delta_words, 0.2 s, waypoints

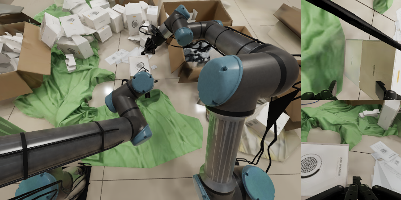R -37 586 631, -66 75 -9, -17 -3 99, 0. L -16 620 417, 1 84 54, -18 -53 83, 73. Camera 751, 1 89 46, 100 -1 0

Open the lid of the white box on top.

R right 5 tipaway 0 L right 6 down 2 away 2 tipaway 3 ccw 1 tipleft 4 open 1
